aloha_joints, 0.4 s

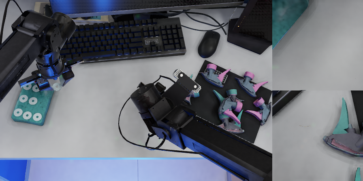R joints 40 88 53 -20 44 66, 352 -169 109, 73 -28 -62, -54 -80 -27, 29. L joints -24 119 113 -82 -2 -52, 372 142 120, -1 3 -100, 47 -88 -3, 25. Camera -8 -12 870, 43 -8 -90, -3 -100 7
[-0.427, 2.079, 1.976, -1.440, -0.038, -0.915, 0.28, 0.694, 1.537, 0.931, -0.345, 0.769, 1.156, 0.33]

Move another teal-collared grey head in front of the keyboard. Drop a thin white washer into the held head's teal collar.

[-0.428, 2.070, 1.981, -1.444, -0.027, -0.912, 0.21, 0.470, 1.722, 1.360, -0.892, 0.516, 1.421, 0.51]
